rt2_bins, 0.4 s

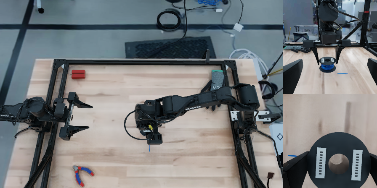R -18 -18 73, -2 31 -95, 100 8 0, 70. L -15 219 188, -7 -100 2, -100 7 1, 80. Camera -303 26 1043, 42 -2 -91, 1 -100 2

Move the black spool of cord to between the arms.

0 143 130 110 128 128 112 163 128 128 128 128 128 128 0
